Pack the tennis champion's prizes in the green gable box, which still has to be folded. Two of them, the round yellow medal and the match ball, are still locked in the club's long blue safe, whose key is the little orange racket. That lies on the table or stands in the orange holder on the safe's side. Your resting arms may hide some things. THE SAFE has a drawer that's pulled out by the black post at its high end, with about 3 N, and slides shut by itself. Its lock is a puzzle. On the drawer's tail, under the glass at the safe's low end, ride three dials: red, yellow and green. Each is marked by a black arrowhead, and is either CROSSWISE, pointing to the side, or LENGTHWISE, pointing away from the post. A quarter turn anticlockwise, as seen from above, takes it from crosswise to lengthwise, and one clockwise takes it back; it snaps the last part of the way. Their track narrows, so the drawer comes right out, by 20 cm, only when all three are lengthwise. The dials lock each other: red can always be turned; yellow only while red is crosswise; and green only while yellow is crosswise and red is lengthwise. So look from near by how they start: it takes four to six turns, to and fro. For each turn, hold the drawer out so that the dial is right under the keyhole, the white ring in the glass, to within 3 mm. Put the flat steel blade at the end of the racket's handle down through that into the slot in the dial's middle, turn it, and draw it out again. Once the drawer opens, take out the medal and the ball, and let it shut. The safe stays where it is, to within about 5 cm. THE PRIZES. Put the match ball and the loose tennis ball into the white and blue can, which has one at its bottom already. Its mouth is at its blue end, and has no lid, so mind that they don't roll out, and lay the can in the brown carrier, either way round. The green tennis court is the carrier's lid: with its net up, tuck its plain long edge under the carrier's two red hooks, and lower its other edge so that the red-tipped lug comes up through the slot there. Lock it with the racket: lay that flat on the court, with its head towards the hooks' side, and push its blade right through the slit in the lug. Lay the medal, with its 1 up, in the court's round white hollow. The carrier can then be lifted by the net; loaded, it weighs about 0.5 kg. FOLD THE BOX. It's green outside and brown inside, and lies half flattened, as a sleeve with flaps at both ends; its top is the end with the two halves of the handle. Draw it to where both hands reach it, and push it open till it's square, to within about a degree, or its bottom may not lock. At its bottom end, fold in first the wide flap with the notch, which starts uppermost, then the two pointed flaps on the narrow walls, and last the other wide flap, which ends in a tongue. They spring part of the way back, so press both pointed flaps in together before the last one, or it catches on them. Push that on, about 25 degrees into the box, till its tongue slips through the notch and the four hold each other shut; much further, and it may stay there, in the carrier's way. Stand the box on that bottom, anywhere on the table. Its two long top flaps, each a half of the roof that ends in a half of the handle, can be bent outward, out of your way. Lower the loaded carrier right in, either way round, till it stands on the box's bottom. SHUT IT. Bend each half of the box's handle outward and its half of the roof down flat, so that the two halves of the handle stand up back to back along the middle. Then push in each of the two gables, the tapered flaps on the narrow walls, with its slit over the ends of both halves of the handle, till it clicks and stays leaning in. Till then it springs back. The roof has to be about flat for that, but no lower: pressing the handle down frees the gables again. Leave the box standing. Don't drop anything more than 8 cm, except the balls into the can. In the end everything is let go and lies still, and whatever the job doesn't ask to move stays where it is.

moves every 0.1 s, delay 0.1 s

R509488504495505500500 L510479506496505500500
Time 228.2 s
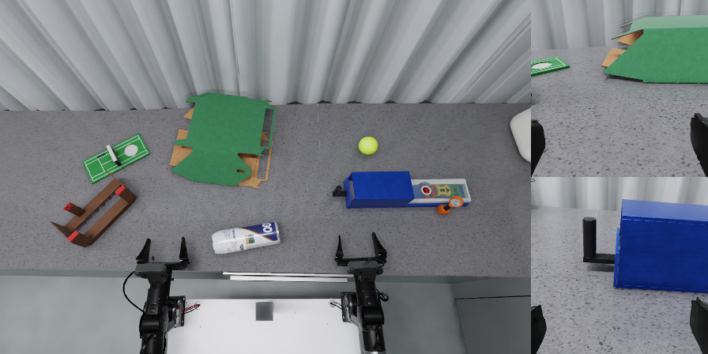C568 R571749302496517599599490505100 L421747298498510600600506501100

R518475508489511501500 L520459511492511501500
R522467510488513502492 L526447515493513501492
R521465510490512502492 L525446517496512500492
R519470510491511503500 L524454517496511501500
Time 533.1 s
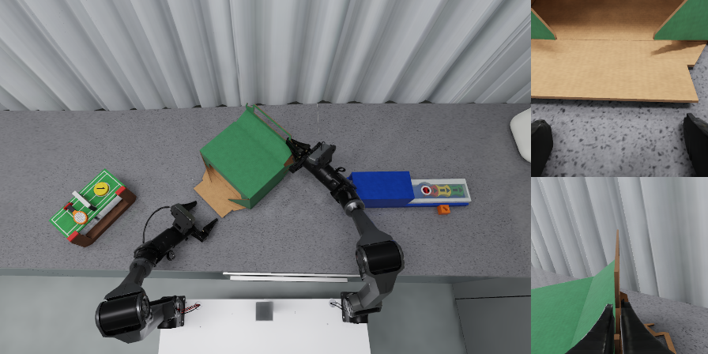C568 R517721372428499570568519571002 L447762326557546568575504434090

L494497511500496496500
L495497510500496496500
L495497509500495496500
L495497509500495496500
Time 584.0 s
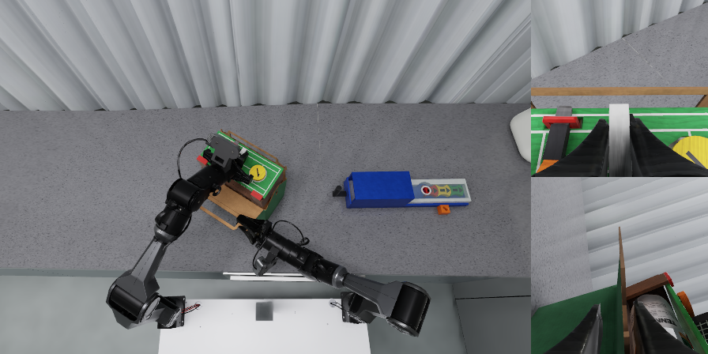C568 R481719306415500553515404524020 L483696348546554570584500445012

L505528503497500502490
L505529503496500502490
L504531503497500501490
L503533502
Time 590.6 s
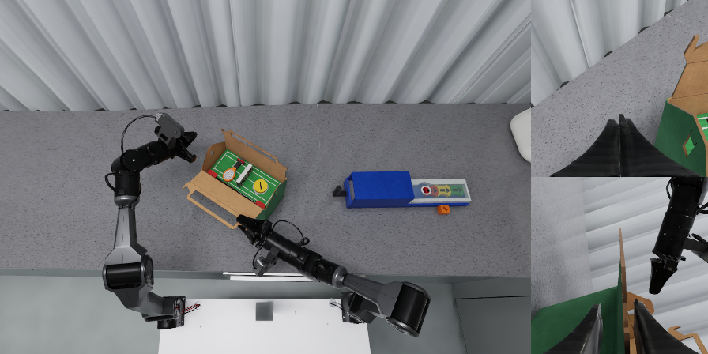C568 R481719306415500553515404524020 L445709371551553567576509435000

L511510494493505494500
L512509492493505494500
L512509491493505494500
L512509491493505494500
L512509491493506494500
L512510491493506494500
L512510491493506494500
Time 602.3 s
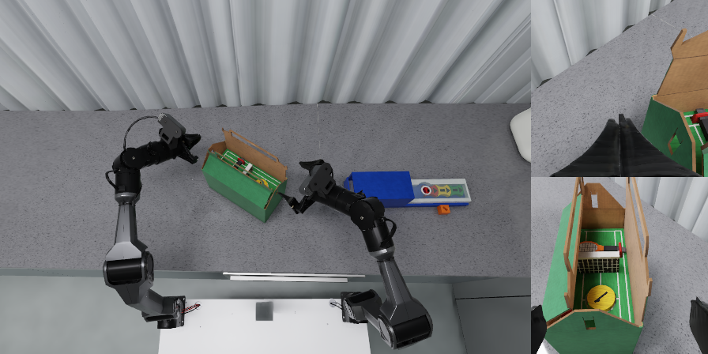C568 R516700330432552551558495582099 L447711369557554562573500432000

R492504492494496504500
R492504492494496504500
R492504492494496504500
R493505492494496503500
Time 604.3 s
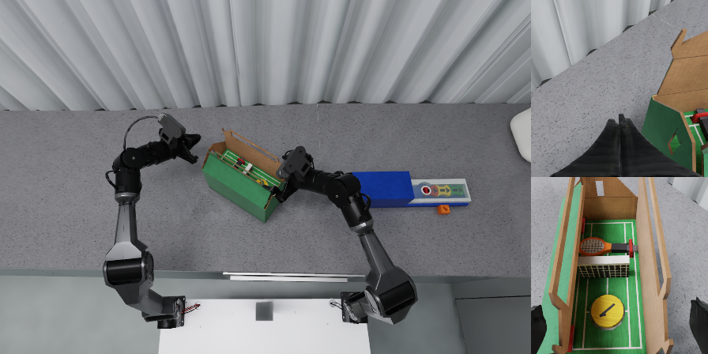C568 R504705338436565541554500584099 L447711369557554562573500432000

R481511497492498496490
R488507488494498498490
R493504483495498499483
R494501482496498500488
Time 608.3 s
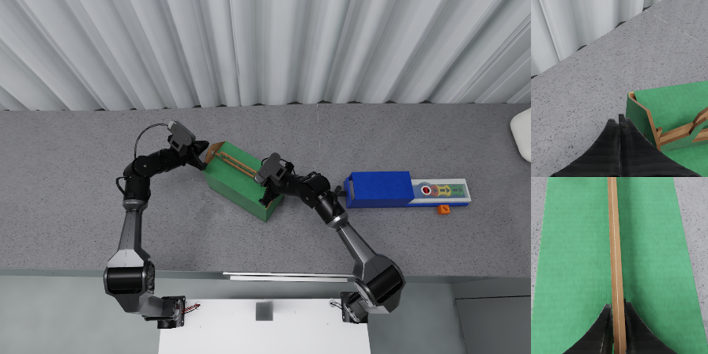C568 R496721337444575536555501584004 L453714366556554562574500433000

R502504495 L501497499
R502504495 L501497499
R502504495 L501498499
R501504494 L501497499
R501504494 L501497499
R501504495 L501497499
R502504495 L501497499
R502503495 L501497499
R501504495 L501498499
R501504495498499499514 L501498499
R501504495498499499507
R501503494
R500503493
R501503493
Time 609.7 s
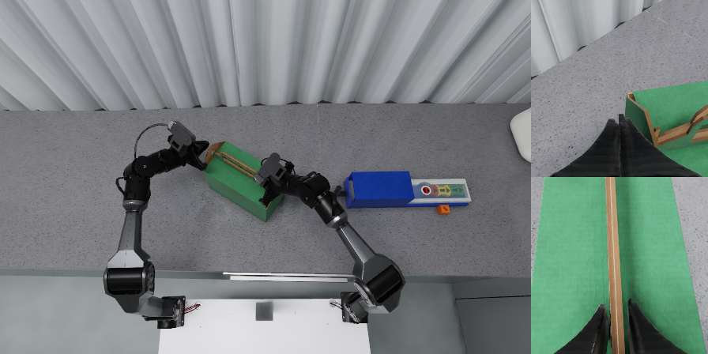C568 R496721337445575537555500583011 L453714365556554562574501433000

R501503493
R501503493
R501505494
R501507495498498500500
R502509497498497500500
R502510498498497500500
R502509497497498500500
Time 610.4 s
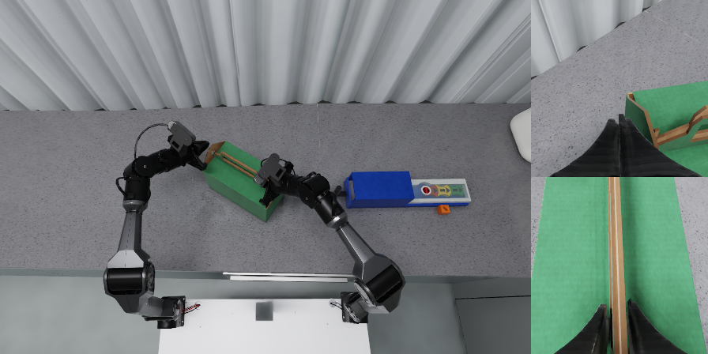C568 R496722338445575536553498585011 L453714365556554562574501433000

R503507497497499500500
R503506497496500500500
R503506497496500500500
R503506497496500500489
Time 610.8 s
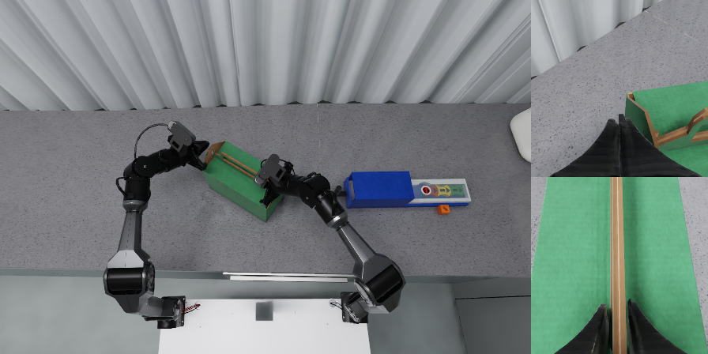C568 R496723337444575536552498586011 L453714365556554562574501433000

R503506497496500500489
R503506498496500500500
R503506498496500500500
R503506498497500500500
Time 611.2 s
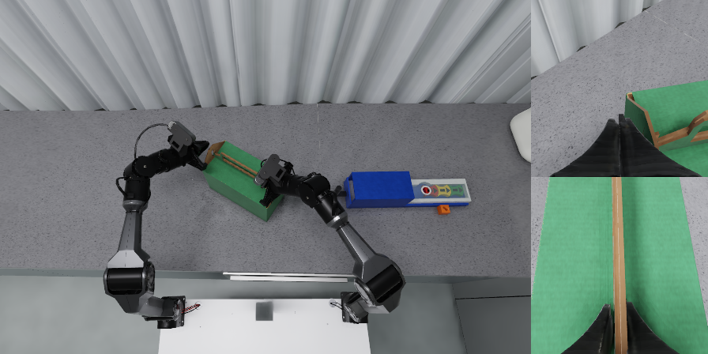C568 R496722337444575535552499586006 L453714365556554562574501433000

R503506497497500499496
R503506498497500499496
R503506498497500499496
R503506498497500499496
R503506497497500500496
R503506497497500499496
R503506498497500499496
R503506498497500500496
R503506498497500499496
R503506498497500499496
R503506497497500499496
R503506498497500499496
R503506498497500499496
R503506498497500499514
R503506498497500499505
R504508498497500499500
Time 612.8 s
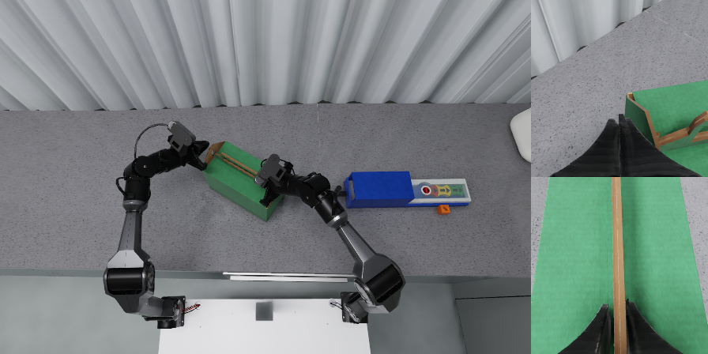C568 R496723337444575535552499586011 L453714365556554562574501433000

R505508497
R504507497
R504507497
R503507497497500500491 L503501497500498500500
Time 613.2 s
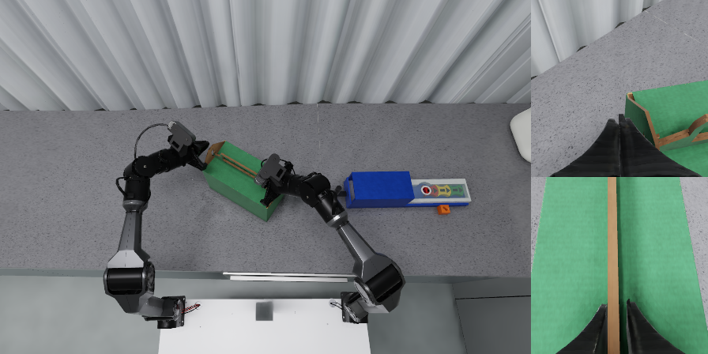C568 R496723338444575535551499586010 L453714365556554562574501433000

R504507497497500500491 L506501495500496500500
R504507498 L508503494500496500500
R504507498 L508505494499497500500
R504507499 L508506495
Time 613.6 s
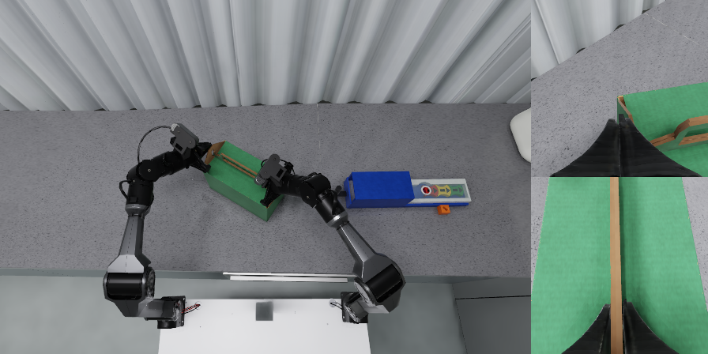C568 R496723337443575534551500586005 L456713363555554564575502434000

R504507499 L507507496
R504507498 L507509497
R504507498 L507510497
R504507498 L507511497
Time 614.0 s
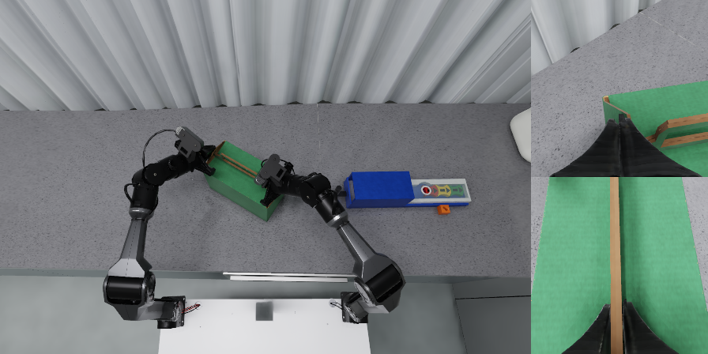C568 R496723337443575534551500586005 L459714361555554564575502434000

R504507498 L506512497
R504507498 L503510499
R504507499 L500508500
R504507499 L492502505
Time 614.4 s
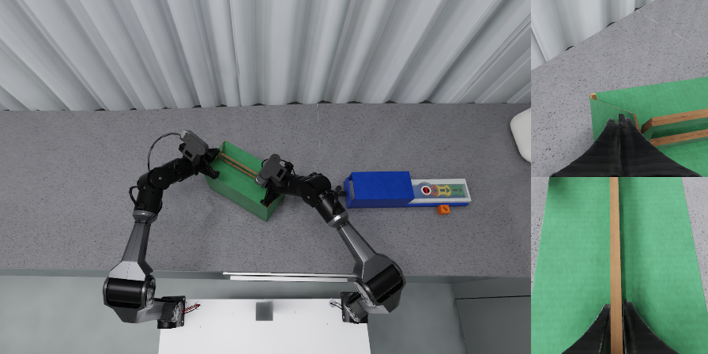C568 R496723337443574534551500586005 L462716360555554564575502434000

R503506499 L486498509
R503507499 L484495510
R503506499 L487499509
R503506499 L489503508
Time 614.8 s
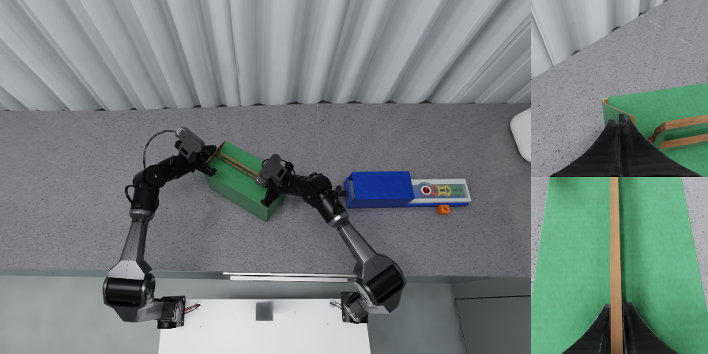C568 R496723337442574534551500586005 L459713361554553565576503435000

R503507499 L490504507
R503507499 L490504508
R503506499 L490503507
R503506499 L490504507
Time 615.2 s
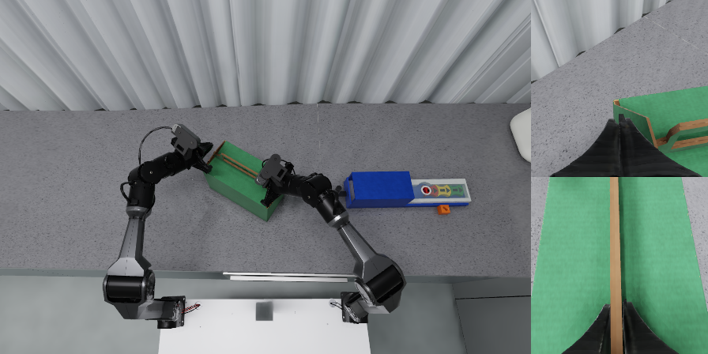C568 R496723337442574534551500586005 L456711363554553565576503435000

R503507499 L490504507
R503507499 L490504507
R503506499 L493505506
R503506499 L495506504
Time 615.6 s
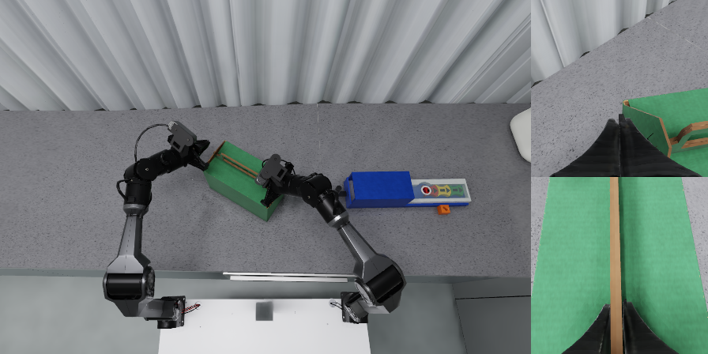C568 R496723337442574534551500586005 L454710364554553565576503435000

R503507499 L496507503
R503507499 L497507503
R503506499 L497507504
R503507499 L497507503
R503507499 L497507503
R503506499 L497507503
R503507499 L497507503
R503507499 L497507503
R503506499 L497505503
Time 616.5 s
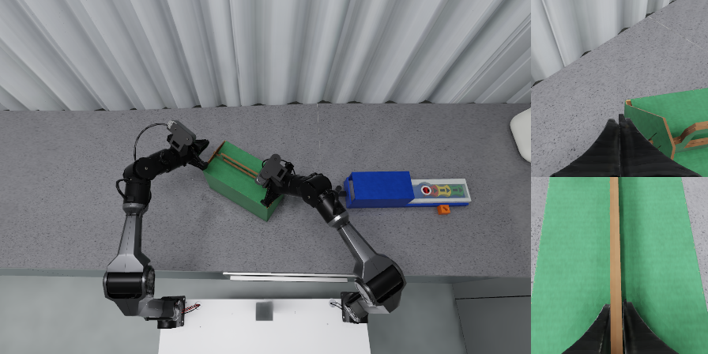C568 R496723337442574534551500586005 L454710365554554565576502435000

R503506499 L498503502
R503506499
R503507499
R503506499
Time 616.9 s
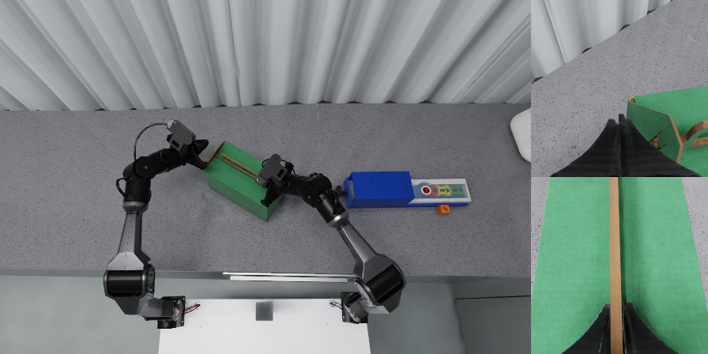C568 R496723337442574534551500586005 L453711365554554564576501435000

R503506499498500498516
R503506499498500498516
R508496495498500499511
R512486491499499501500
R516478489
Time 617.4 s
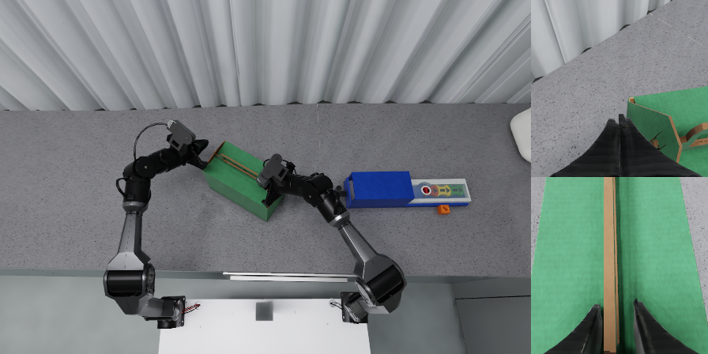C568 R498723337443575534552501586019 L453712365554555564576501435000

R516468485501499503500
R516464482503499508500
R516463481506498511500
R508471485505498510500
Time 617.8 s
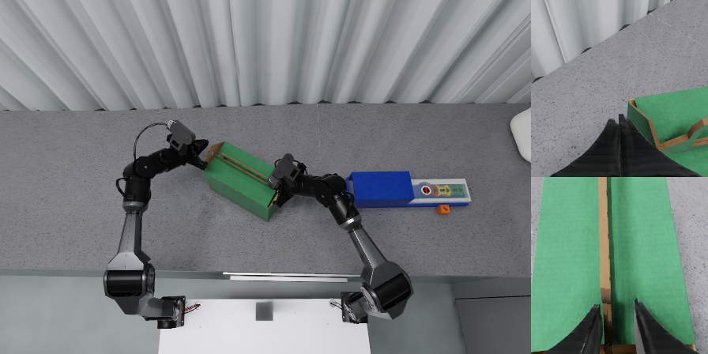C568 R506718334443575533552502585020 L453712365554555564576501435000

R506478486506498510500
R505481487506498510500
R505482488506499511500
R503481491506499510500
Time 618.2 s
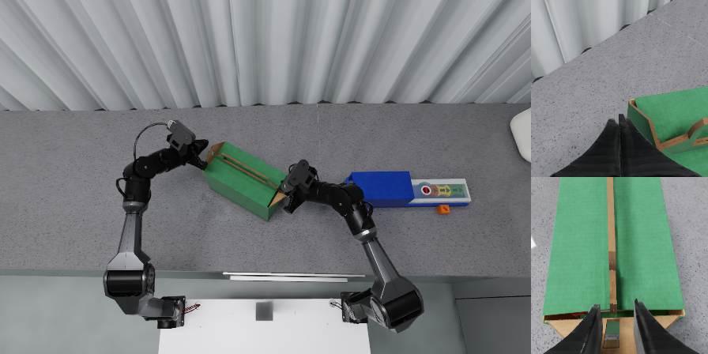C568 R511715330437569536551502586020 L453712365554555564576501435000

R499483494505499509500
R497486496505499508500
R497490496504499507500
R498492496504500507500
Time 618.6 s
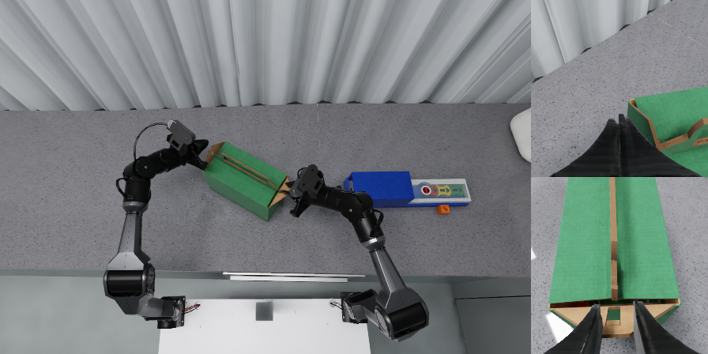C568 R514713328434564539551501586020 L453712365554555564576501435000

R498493496504500507500
R498493497504500508500
R496491498504499507500
R493489499502499506500
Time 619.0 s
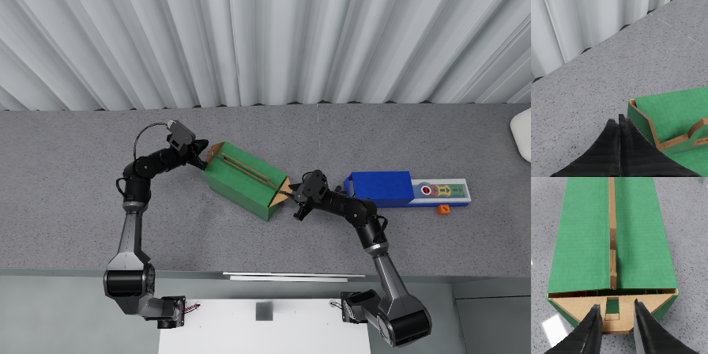C568 R516715327432561541551499586020 L453712365554555564576501435000

R492489499501499505500
R492489499501499505500
R492489499501499505500
R492489500500499505500
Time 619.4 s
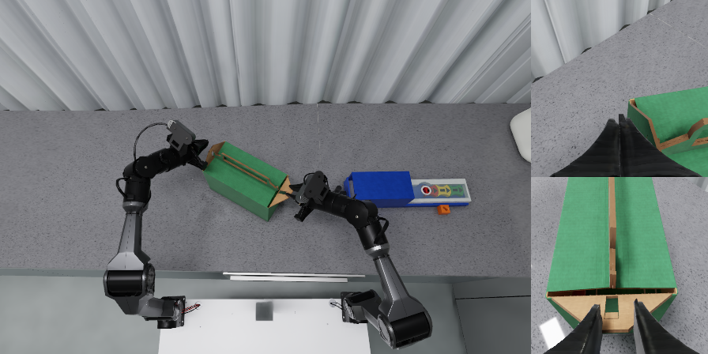C568 R516715327432560542551498586020 L453712365554555564576501435000

R492489500500499505500
R491489499500499505500
R491490499500499505500
R491490499500499505500
R491490499500499505500
R491490499500499505500
R491490499500499505500
R492491499500499504500
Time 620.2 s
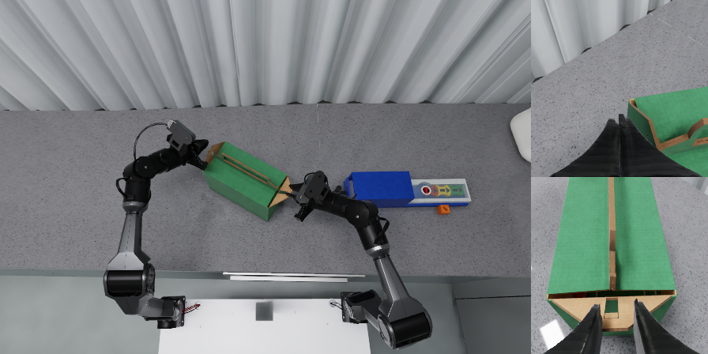C568 R516714327431559542551499586020 L453712365554555564576501435000

R494493499
R496495500
R497495500
R497496500
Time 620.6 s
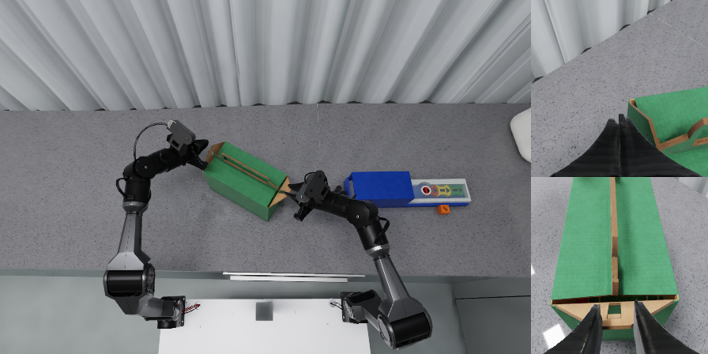C568 R515713327430557542552501586020 L453712365554555564576501435000

R497496500
R496496500
R496496500
R497496500
R497496500
R497496500
R497496500
R497496500
R497497500
R498498500
hold
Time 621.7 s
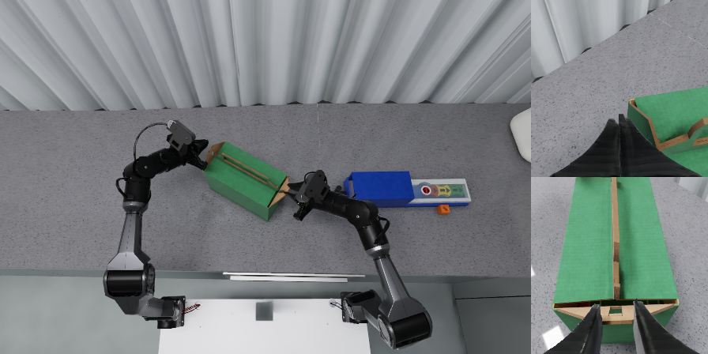C568 R515712327429557542551500586020 L453712365554555564576501435000

hold
hold
hold
hold
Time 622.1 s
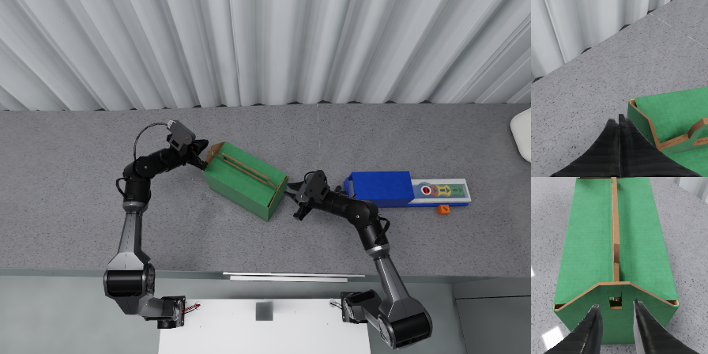C568 R515712327429556542551500586020 L453712365554555564576501435000

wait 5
R495503502 L502502497500499499500
R491506505500499500500 L505505494
R488508508 L507507492500498499500
R488507511501499500500 L508504492
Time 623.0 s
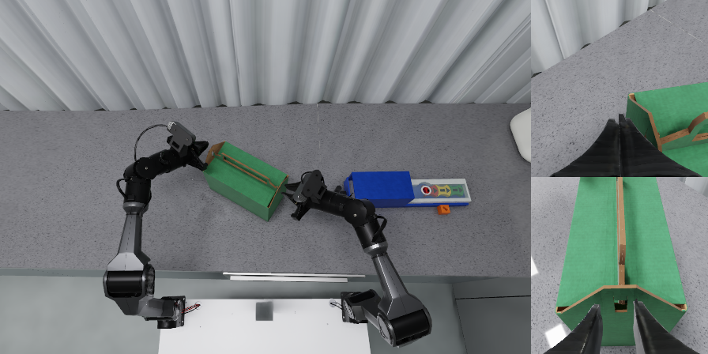C568 R513714327428557540549501587020 L453714364554556564576500435000

R489503511 L510500492
R490500510 L511498493502498500500
R490499510503501500500 L512498493
R491499510503502500500 L511500493
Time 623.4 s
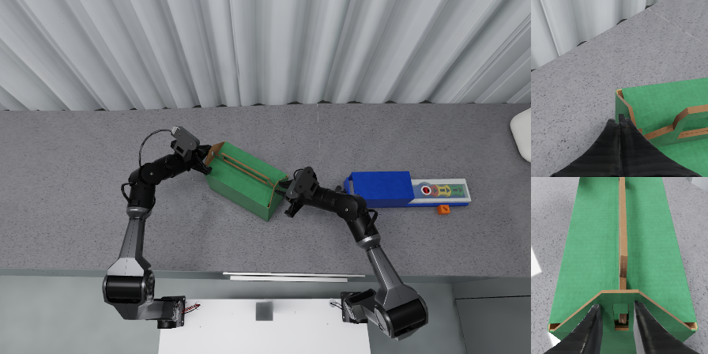C568 R508716330428557538548502588020 L457715362553555565577500437000

R492501509503502500500 L510502494
R493502509502502499500 L510504494
R497501507503501499500 L510505494
R501499505503501499500 L510507494
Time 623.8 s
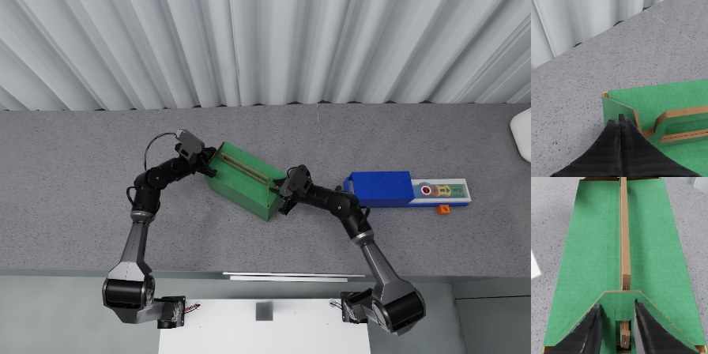C568 R504717332427557539548502588020 L459715360553554565578500437000

R513494497 L506506496
R522488491502501499500 L503503498
R521489490 L501501499
R522487486 L495497502
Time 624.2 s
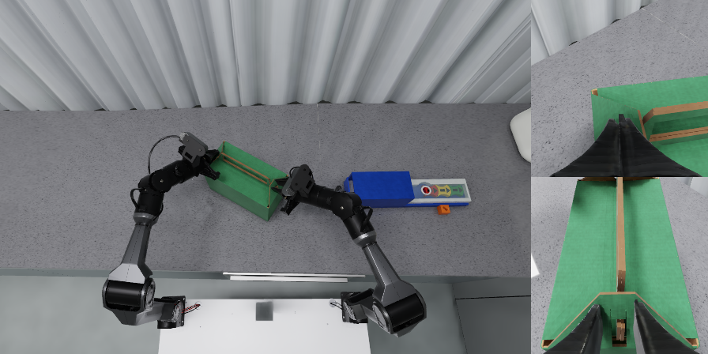C568 R507715331428557539549501587020 L461717359553554565578500437000

R521489486 L490493505
R521490486500501500500 L488491506
R517493488 L490494506
R511497492 L491496506
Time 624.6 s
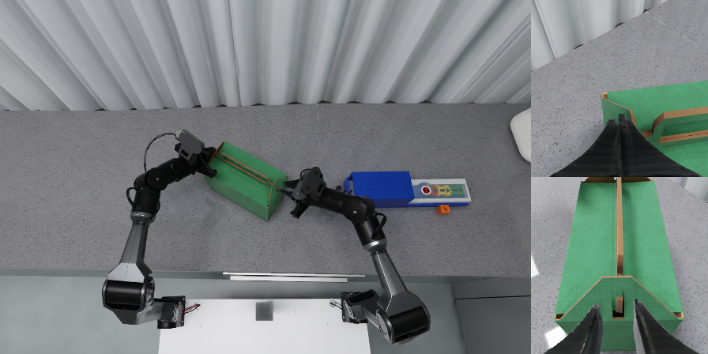C568 R513711328428556540549501587020 L458714360552554566578501438000

R507500495 L492497506
R505501497 L492497505
R504501498 L493497505
R504501498 L494497504
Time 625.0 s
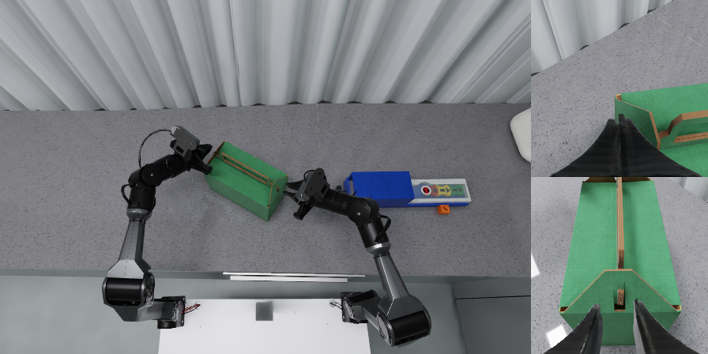C568 R514710327428556540549501587020 L455713362552554566578501437000

R504501498 L494496504
R504501498 L494496504
R504501498 L496498503
R504501499 L499499502
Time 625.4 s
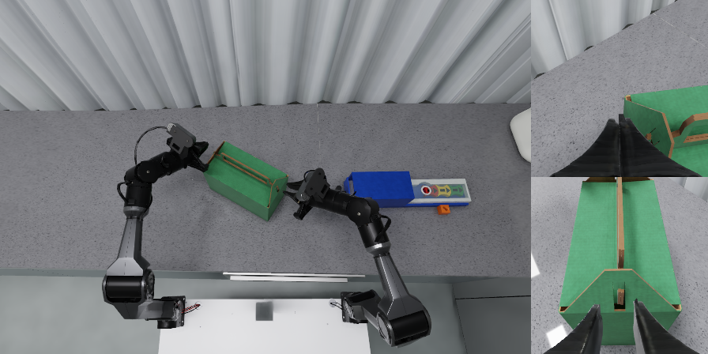C568 R514710327428556540549501587020 L453711363552554566578501438000

R503501499
R502501499
hold
hold
R512494492502499503540 L490498500501499499530
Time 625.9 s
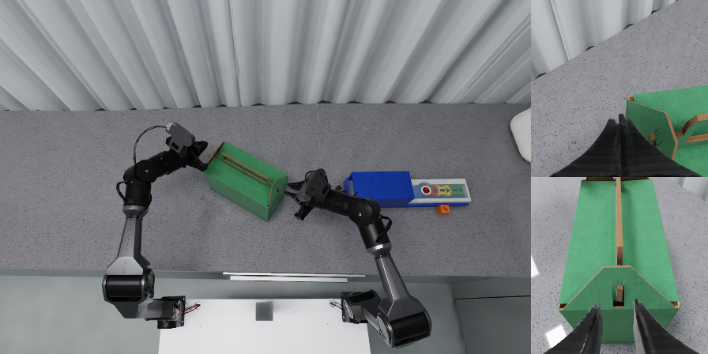C568 R515710326428556540549501587020 L453711364552555566578501437000

R522488485504499507540 L479496500501498498530
R525484481505498509526 L473496500502496498520
R520485482504498509507 L477496499501497498500
R510492488502498505500 L480496497501497498531
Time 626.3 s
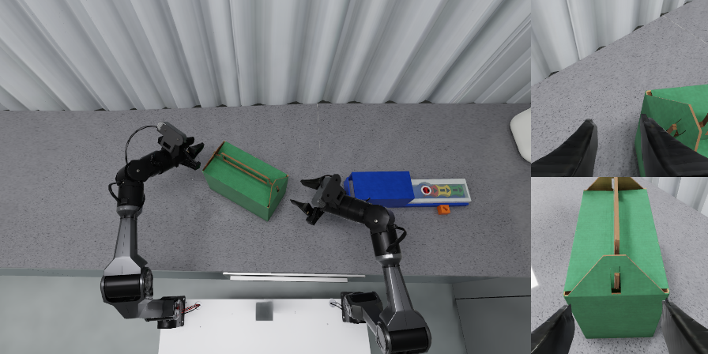C568 R522706323424549543550500587060 L446711365551553568580501440029

R503498494500498503500 L483495496501497499531
R499502498 L485495496502498499517
R499503500498499501500 L488496496
R498503500 L490497496501499499500
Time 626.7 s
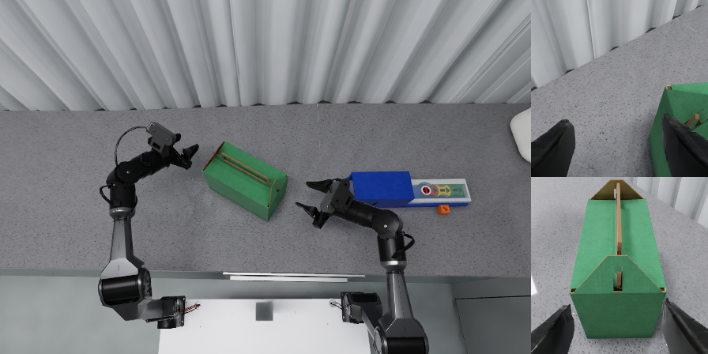C568 R525704321423546544549499587060 L440709365548551571582502443060

R498503500 L492498496
R499503500 L493498496500499498500
R499503500 L494498496
R499503500 L494497496500499498500
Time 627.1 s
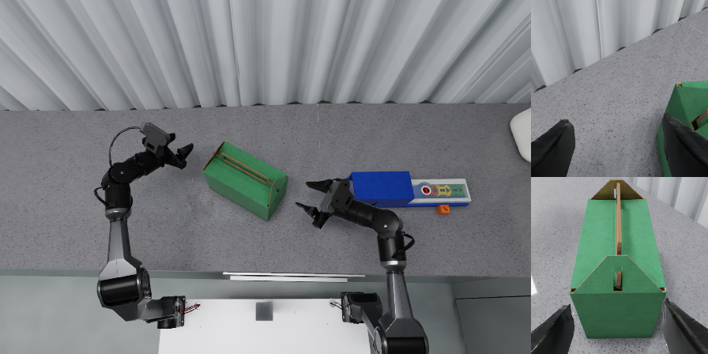C568 R525704321423546544549499587060 L436709365547551572583502444060

R498503500 L497498496
R498503500 L500498496
R498503500 L502498496
R498502500 L502499496
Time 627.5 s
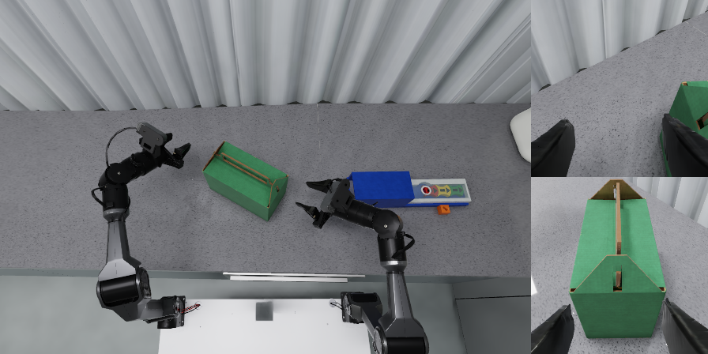C568 R525704321423546544549499587060 L434709365547550573584501445060

R498502500 L502499495
R499503500 L502499495
R498503500 L503499496
R498502501 L503499496
R498502501 L503499496
R498502500 L502499496
R498502500 L503499496
R498502501 L503499496
R498502500 L503499496
R498502500 L503499496
R498502500 L503499496
R498502500 L502499497
R498502501 L502499498
R499502501
R499502501
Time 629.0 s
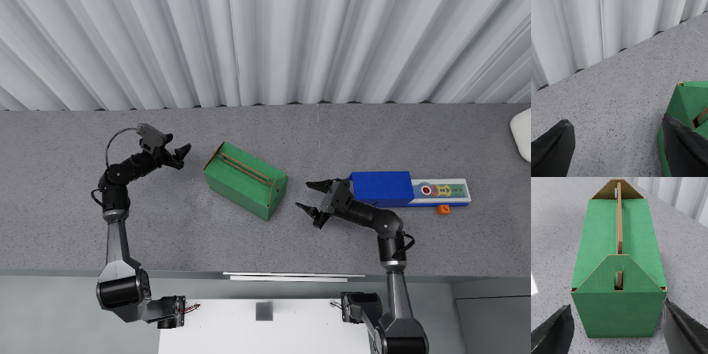C568 R525704320423546544549499587060 L435708364547550573584501445060

R499502501
R499502502
R499502502
R499502502
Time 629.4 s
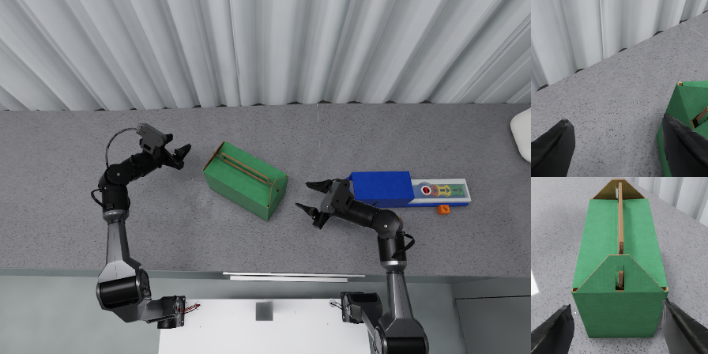C568 R525704320423546543549499587060 L435708364547550573583501445060

R499502502
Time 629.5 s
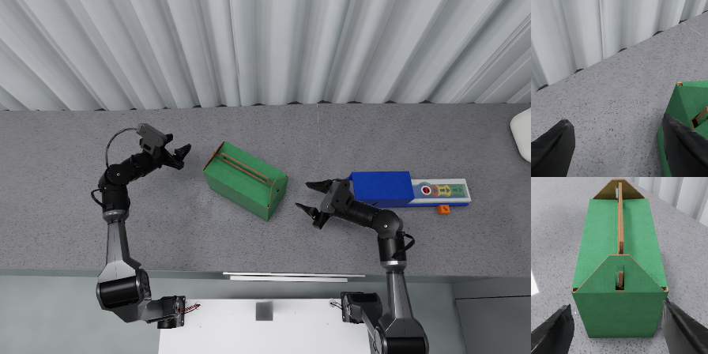C568 R525704320423546543549499587060 L435708364547550573583501445060

done
